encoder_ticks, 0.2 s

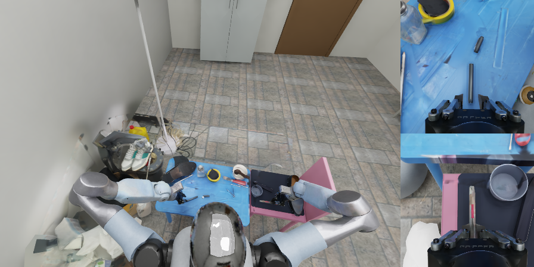R joints -109 -29 24 91 45 10 -33, 344 -452 16, 5 26 -97, 99 -15 1, 11. L joints 127 37 -59 -123 -79 22 -3, 342 129 53, 17 -39 -91, -92 -40 0, 28. Camera -46 48 1253, 62 0 -79, 2 -100 2
807,1717,2323,3080,2558,2164,1669,11,3493,2468,1375,645,1153,2296,2012,28

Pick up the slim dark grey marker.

805,1718,2323,3079,2557,2166,1668,0,3491,2470,1377,645,1152,2294,2012,29
